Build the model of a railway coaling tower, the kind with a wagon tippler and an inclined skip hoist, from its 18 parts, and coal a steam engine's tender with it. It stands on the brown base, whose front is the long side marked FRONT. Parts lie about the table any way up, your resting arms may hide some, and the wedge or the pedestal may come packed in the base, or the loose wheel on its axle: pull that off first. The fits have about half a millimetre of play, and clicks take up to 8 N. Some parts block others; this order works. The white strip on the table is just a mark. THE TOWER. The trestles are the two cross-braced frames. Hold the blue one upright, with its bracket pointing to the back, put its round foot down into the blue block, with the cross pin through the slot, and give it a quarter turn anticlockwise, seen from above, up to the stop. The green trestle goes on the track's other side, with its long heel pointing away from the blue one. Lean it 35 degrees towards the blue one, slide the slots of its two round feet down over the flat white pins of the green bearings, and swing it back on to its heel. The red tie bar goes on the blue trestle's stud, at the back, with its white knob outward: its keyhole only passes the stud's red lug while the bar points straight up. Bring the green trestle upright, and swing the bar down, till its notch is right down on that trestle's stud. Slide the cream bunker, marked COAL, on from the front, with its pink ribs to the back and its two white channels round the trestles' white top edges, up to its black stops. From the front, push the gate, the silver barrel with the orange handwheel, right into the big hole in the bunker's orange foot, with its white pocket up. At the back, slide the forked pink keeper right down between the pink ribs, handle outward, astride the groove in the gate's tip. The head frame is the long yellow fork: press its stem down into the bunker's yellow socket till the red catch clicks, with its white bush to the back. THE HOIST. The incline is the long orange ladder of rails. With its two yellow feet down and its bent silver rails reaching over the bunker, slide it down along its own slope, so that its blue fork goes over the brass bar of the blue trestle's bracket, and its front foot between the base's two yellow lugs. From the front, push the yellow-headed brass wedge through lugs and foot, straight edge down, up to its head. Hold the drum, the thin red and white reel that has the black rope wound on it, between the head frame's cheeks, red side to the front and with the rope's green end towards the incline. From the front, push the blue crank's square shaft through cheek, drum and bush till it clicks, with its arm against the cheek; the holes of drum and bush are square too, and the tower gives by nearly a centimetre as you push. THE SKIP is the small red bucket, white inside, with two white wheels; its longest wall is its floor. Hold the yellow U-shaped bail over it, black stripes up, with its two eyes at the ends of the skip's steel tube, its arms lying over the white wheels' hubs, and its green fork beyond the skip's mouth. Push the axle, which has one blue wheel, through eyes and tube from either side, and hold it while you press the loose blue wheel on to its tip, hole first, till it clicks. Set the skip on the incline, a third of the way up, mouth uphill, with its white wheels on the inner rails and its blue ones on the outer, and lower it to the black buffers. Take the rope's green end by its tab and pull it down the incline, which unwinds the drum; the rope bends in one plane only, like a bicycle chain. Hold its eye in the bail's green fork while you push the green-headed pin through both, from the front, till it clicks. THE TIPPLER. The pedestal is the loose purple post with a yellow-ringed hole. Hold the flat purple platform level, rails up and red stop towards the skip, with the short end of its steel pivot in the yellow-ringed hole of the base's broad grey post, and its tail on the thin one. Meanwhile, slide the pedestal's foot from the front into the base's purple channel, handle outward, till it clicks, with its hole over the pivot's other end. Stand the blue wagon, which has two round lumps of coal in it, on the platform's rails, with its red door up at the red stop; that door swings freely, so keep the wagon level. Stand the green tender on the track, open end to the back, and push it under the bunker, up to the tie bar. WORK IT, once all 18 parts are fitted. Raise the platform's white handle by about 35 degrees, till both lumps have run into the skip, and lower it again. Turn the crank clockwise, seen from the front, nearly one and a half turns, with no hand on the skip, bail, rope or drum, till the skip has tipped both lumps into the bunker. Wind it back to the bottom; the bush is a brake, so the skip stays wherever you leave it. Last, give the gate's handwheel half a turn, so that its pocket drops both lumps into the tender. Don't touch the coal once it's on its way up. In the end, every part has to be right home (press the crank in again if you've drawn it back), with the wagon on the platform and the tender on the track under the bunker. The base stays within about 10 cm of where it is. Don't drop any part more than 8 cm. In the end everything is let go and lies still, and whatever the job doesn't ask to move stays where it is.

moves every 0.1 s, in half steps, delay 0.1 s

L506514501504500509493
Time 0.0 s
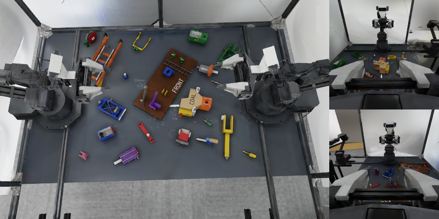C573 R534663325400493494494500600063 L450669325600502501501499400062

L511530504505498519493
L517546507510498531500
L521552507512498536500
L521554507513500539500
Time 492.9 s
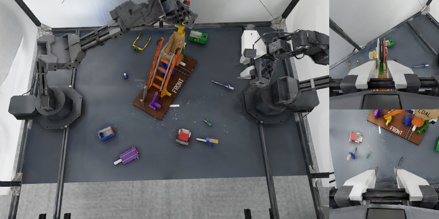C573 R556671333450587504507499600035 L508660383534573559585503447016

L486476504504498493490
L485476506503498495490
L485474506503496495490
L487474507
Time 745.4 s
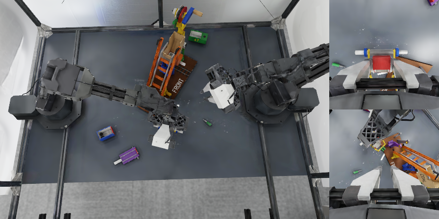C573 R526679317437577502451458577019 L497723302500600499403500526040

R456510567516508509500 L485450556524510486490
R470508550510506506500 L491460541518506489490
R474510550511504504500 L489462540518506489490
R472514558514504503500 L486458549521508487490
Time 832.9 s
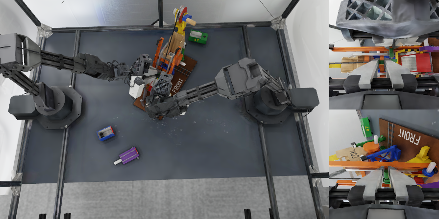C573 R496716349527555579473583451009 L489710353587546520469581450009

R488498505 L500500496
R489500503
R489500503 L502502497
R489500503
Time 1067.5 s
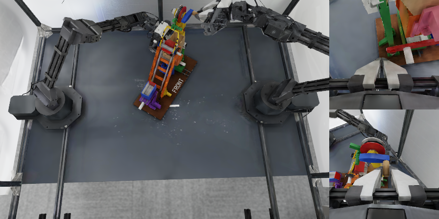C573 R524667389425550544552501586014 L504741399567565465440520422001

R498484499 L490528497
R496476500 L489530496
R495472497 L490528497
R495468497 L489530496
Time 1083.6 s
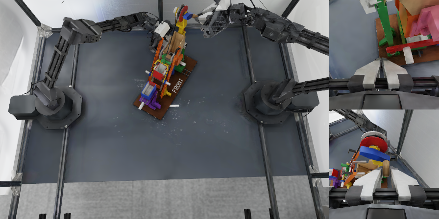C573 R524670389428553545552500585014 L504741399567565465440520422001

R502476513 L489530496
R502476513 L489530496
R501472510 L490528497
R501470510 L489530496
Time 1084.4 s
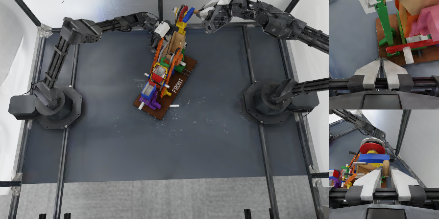C573 R525666390429554545553499585014 L504741399567565465440520422001

R494464499 L490530494
R492462498504500505490 L490528497
R491464495504500505490 L489530496
R489464491 L490528497
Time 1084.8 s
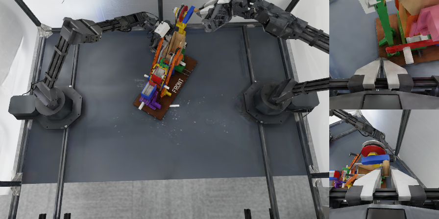C573 R525664390429554545554499584013 L504741399567565465440520422001

R487464490503500506490 L489530496
R486464488503498506490 L490530494
R485466485503498506490 L490530494
R484466484504498505490 L489530496
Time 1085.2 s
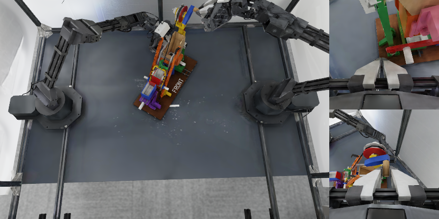C573 R524662388430554546554499584013 L504741399567565465440520422001

R483468481504496505490 L489530496
R483468481504496505490 L489530496
R483472481503498506490 L489530496
R480474478503498506490 L490528497
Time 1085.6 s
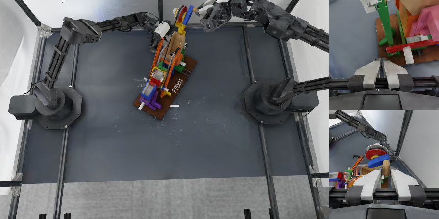C573 R523661387430554547555499584013 L504741399567565465440520422001

R480474475503496506490 L490528497
R478476474503494506490 L489530496
R476482473503494504490 L490528497
R476484473502494505490 L490528497
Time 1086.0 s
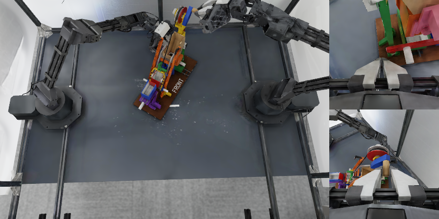C573 R522660386430554548556498583013 L504741399567565465440520422001

R475488470501494503490 L489530496
R474490469502494505490 L491528495
R471494466500492504490 L489530496
R471500466500492504490 L490528497
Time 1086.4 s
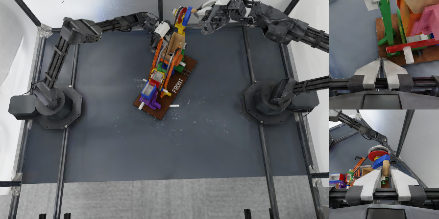C573 R521659384431553549557498582013 L504741399567565465440520422001

R471506466501492503490 L489530496
R470508463499492502490 L490528497
R472516464497490501490 L489530496
R472524464497490501490 L489530496
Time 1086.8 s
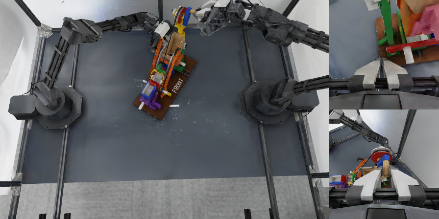C573 R520658383430551550557497582013 L504741399567565465440520422001

R474524469496492500490 L490528497
R475522470497492498490 L489530496
R475522470495490497490 L489530496
R477522471495490497490 L490528497
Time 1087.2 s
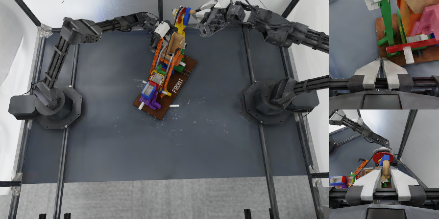C573 R520658382429549551557498582013 L504741399567565465440520422001

R477524471495490497490 L489530496
R476522473495492497490 L490530494
R478522474496492495490 L489530496
R478524474496492495490 L489530496
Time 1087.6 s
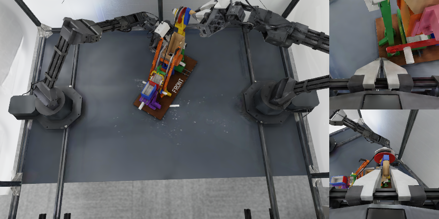C573 R519658381428549549556498583013 L504741399567565465440520422001

R483522481496494495490 L489530496
R486522488496496495490 L489530496
R492516493 L489530496
R498510499 L489530496
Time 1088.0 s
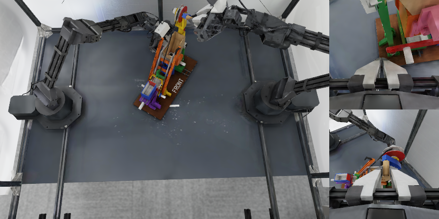C573 R517661378428551546553499585014 L504741399567565465440520422001

L489530496
L489530496
L489530496
R503500504 L489530496
L489530496
L490528497
L490528497
L489530496
L489530496
L490528497
L489530496
L489530496
L489530496
L489530496
L489530496
R500500500 L489530496
R497500498 L489530496
R496500495 L490528497
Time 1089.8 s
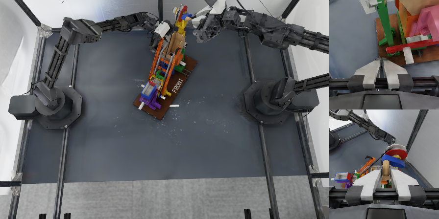C573 R517661378428552546553499585013 L504741399567565465440520422001

R495500493 L490528497
R495502493 L490530494
R495502493 L490530494
R495502493 L489530496
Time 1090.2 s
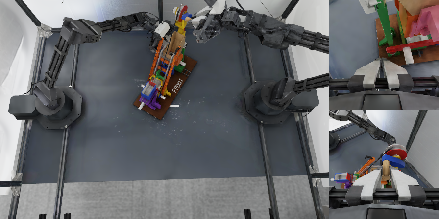C573 R517661378428552547554499584013 L504741399567565465440520422001

R497502494 L489530496
R495500493 L489530496
R495500493 L489530496
R495500493 L489530496
R497500494 L490530494
R496500495 L489530496
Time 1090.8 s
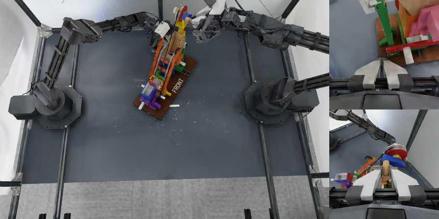C573 R517661378428552547554499584013 L504741399567565465440520422001

R497498494 L489530496
R497500496 L489530496
R497500496 L489530496
R497498496 L489530496
R497500496 L489530496
R499498497 L489530496
L489530496
L489530496
R500498500502500501528 L489530496
R500498500502500501528 L489530496
R500496500502498501521 L489530496
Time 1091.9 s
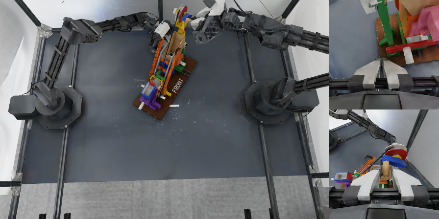C573 R517662377429552547554499584037 L504741399567565465440520422001

R498492499 L489530496
R498494499 L489530496
R498492499 L489530496
R500494500 L489530496
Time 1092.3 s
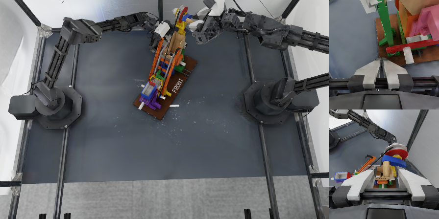C573 R516662377428552546554499584040 L504741399567565465440520422001

R500494500 L489530496
R500494500 L489530496
R500496500 L489530496
L490528497
L489530496
L489530496
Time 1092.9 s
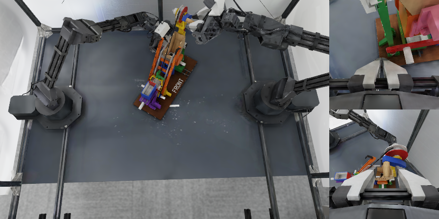C573 R516662377428552546553498585040 L504741399567565465440520422001

L489530496
L490528497
R507494495 L489530496
R517488491 L489530496
R528482483 L489530496
R533482477 L490528497
R528490479 L489530496
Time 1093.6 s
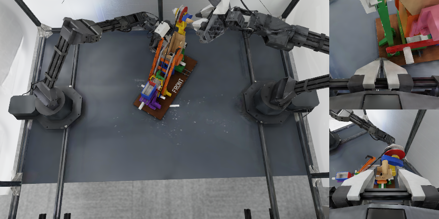C573 R520658376428550547554499584040 L504741399567565465440520422001

R519498483 L489530496
R514502487 L490528497
R510506490 L490528497
R507508492 L489530496
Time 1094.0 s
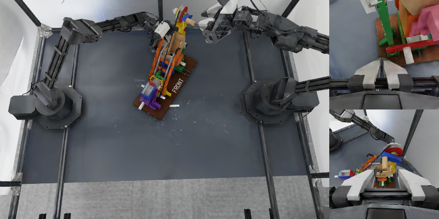C573 R523655373427550547554499584040 L504741399567565465440520422001

R501510494 L490528497
R500512496 L490528497
R498512495 L489530496
R497512496 L490528497
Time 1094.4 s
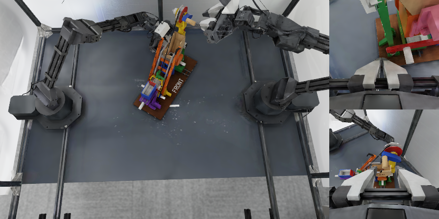C573 R524655373427550547554499584040 L504741399567565465440520422001

R497510496 L490528497
R498508499 L489530496
R498506499 L490530494
R498504499 L490528497
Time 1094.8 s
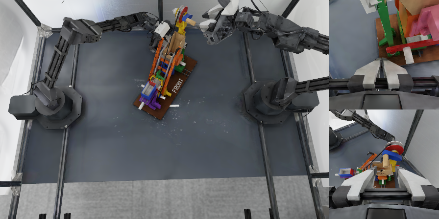C573 R524656372428551546553499585040 L504741399567565465440520422001

L489530496
L490530494
L489530496
L489530496
L489530496
R509514484497500501495 L489530496
R514528467498500503495 L489530496
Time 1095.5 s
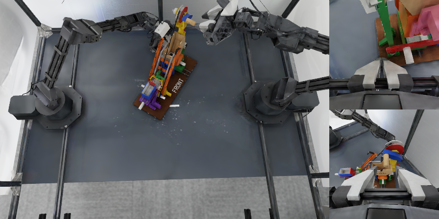C573 R524657372428552546553499585039 L504741399567565465440520422001

R501544457497492505500 L489530496
R484552454496484503500 L489530496
R477560460495482502500 L489530496
R482540474496488503500 L489530496
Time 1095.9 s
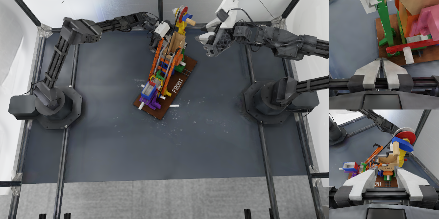C573 R523667364425552540548503588036 L504741399567565465440520422001

R478544478496488503500 L489530496
R472556475495486502500 L489530496
R468570471493484501500 L489530496
R477546480495488502500 L490528497
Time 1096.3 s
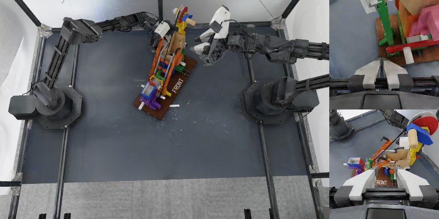C573 R518676360422553532541506591036 L504741399567565465440520422001

R481550485495490504500 L489530496
R481560485494492506500 L491528495
R482574483493492505500 L489530496
R488550489496494503500 L489530496
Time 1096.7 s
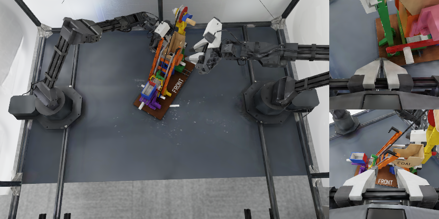C573 R515687357419553525536510593036 L504741399567565465440520422001

R495552497498500503500 L490528497
R500562504495498504500 L489530496
R502548505 L489530496
R504524509 L489530496
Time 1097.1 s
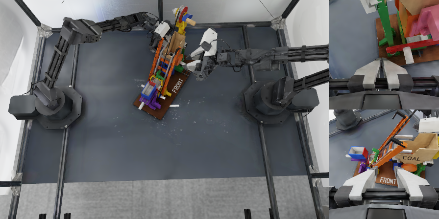C573 R514697356418552522533513593036 L504741399567565465440520422001

R502504508 L489530496
R503500506 L489530496
R503500506 L489530496
R504498509 L489530496
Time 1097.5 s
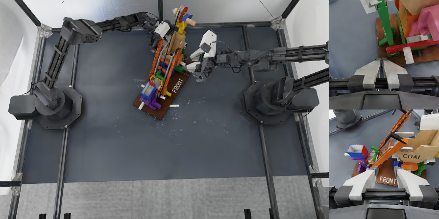C573 R514697356417552522533513594036 L504741399567565465440520422001

R503500506 L490530494
L490528497
L489530496
R499510493499498502500 L489530496
